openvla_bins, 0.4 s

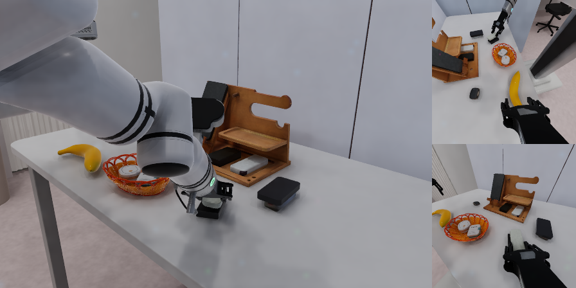R -7 98 665, 14 34 93, 98 4 -17, 38. L -347 -79 924, 26 97 1, -79 22 -57, 61. Camera 371, 0 -94 -35

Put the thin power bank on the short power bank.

129 134 130 127 128 127 125 128 128 128 128 128 128 255
